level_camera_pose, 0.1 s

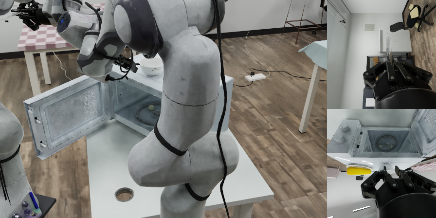R -120 528 1166, 48 67 56, -76 0 65, 37. L -564 374 1337, -96 1 28, 1 100 0, 9. Camera 852, 0 52 86, 100 0 0
R470632541548567556424500565037 L359594584404501528501600500009

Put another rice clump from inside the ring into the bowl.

R467643540554559561425500566037 L359594584404501528501600500000
